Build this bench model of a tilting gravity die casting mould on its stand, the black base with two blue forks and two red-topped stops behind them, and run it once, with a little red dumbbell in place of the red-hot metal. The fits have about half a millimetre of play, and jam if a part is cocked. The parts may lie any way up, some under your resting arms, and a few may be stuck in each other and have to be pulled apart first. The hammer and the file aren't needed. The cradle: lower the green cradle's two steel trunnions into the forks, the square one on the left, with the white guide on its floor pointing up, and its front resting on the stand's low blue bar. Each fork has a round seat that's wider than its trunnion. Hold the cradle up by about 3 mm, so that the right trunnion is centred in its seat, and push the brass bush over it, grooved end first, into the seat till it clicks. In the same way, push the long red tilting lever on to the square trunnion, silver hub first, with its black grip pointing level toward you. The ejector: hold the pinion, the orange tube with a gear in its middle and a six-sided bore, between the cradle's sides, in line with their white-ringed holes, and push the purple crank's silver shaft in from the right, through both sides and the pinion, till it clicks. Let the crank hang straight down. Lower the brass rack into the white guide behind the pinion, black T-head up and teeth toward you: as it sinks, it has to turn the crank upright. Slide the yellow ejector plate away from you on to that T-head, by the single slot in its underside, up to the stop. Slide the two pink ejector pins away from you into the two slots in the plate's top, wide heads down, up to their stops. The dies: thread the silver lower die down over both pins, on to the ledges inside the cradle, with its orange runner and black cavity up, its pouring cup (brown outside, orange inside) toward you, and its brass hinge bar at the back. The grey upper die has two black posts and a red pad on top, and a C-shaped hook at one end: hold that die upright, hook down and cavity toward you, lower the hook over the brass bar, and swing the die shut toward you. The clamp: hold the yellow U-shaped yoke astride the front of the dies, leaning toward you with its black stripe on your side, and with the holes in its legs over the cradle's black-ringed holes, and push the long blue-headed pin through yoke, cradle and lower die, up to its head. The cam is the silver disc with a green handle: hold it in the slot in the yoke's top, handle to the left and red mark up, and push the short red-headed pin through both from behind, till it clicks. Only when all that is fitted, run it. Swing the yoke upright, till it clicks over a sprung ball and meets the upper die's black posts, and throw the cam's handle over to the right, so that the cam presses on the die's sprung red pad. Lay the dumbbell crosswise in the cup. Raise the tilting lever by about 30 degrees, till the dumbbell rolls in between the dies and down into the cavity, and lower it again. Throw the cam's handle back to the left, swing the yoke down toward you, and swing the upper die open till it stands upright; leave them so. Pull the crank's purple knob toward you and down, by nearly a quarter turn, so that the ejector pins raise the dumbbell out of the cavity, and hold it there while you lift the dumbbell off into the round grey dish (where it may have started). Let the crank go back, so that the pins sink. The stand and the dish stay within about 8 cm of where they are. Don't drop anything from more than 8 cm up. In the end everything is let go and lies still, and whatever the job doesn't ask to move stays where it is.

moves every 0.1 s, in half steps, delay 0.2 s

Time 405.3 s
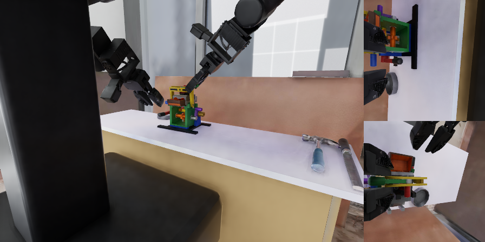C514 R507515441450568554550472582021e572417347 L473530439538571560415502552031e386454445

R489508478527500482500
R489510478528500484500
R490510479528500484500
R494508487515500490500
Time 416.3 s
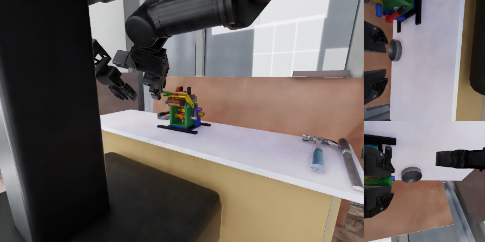C514 R478518447501549587531417546015e535454349 L443526457538571560415502552031e363434456

R512514505496506495500
R510510502
R509508498
R507508496
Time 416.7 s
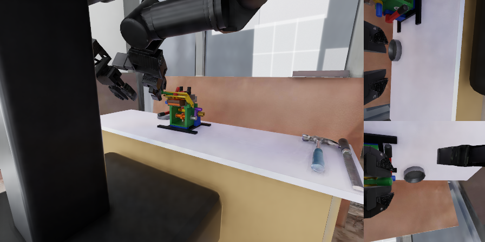C514 R478520449505550586531417546015e531455351 L443526457538571560415502552031e363434456

R507506496
R509506498
R509506498
R507506496
R507506496
R509506498497502497515 L500500500500498497540
R509506498497502497515 L500500500500500497540
R502504499500500500511 L502502499500500500540
R500502500500500500505 L500500500501500502523
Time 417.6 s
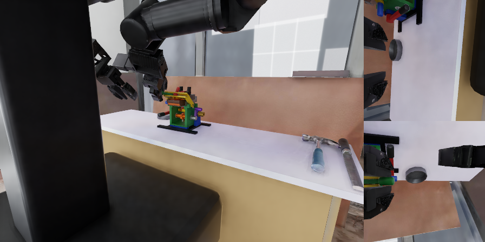C514 R479520448506551586531417547021e531455351 L443526457538570560414503551049e363434456

L500500500500500500511
hold
hold
hold
